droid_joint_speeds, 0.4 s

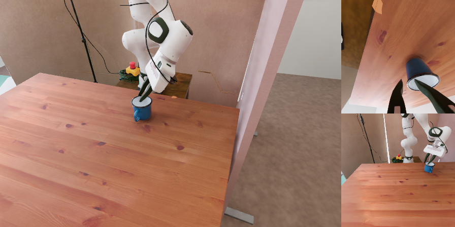R joints 31 -18 4 -149 -44 120 -12, 394 112 80, 29 -51 -81, 87 49 0, 38. Camera 1055 422 567, -75 -20 -63, -25 97 0

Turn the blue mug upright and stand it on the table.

[0.06, -0.16, 0.03, 0.10, 0.14, -0.22, -0.14, 0.15]
